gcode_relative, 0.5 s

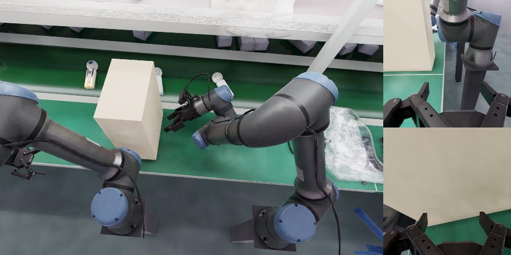R 386 178 105, -26 81 -53, 90 0 -43, 88. L 155 606 148, 0 -94 -34, -100 0 0, 88. Camera -91 40 1015, 46 2 -89, 8 -100 2

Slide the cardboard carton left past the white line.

T1 G91 G1 X-7.4 Y-8.4 Z-23.1 A0.0 B2.6 C0.0 S87.6
